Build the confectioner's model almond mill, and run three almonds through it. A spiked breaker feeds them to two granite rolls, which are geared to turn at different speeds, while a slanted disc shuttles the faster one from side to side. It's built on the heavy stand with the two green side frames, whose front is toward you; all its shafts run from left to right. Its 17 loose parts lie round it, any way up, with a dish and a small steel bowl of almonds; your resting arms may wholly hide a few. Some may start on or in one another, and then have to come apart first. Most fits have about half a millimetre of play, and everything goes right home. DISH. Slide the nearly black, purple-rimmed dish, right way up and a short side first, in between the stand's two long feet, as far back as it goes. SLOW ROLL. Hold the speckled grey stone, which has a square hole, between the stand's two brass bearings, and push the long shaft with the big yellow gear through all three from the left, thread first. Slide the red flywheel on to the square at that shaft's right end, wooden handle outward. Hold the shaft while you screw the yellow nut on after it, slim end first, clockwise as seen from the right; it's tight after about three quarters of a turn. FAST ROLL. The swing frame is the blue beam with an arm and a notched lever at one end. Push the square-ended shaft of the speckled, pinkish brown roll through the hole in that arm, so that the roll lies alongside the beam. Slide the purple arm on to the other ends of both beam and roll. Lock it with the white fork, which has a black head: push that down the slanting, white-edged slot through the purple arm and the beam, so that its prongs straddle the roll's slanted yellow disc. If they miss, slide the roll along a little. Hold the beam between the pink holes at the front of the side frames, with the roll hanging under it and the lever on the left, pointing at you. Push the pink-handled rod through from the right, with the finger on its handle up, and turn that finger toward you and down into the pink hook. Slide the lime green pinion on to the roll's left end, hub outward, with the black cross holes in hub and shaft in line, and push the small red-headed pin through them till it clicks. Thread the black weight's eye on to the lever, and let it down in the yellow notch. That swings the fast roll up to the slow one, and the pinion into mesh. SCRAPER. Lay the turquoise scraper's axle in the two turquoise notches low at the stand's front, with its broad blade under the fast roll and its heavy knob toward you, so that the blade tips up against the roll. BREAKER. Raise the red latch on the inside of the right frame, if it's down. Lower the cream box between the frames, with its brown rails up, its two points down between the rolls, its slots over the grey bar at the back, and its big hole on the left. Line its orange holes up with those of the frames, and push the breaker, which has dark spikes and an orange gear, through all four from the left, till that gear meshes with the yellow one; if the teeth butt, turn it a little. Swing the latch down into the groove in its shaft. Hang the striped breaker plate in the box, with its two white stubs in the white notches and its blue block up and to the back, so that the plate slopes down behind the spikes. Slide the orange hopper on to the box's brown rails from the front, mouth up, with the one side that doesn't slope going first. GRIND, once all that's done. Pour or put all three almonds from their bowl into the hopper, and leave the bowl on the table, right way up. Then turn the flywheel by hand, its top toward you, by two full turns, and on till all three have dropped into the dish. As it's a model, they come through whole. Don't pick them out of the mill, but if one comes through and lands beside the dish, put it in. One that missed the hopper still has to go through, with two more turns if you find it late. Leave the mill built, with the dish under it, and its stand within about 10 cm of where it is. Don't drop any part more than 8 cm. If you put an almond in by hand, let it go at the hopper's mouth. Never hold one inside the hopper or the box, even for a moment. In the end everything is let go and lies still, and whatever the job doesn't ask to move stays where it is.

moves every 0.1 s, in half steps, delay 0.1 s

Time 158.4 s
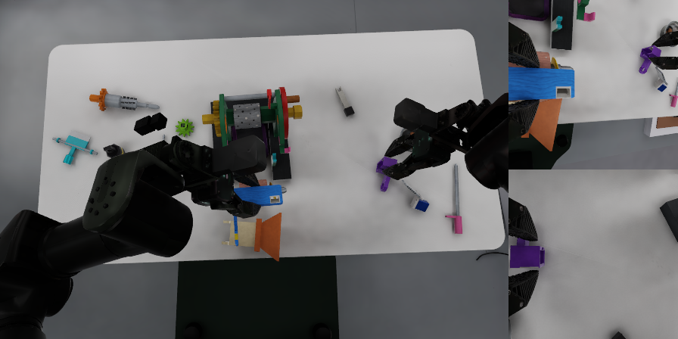C580 R576709290460591490528522593038e612608223 L497673267552585487506482402038e408635231

R510504499508510523500
R506502501506506519500
R508502499505504513500
R506500501503504506475
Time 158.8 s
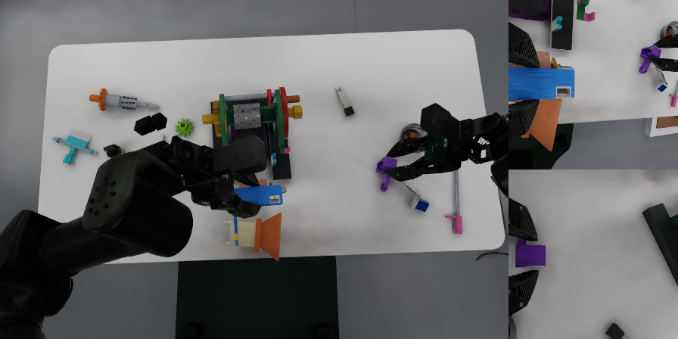C580 R577709289447585496529522593035e615609218 L497673267552585487506482402038e408635231

R506500501500502502475
R504500502500500500481
R502500502500502500488
R502500502502502500488
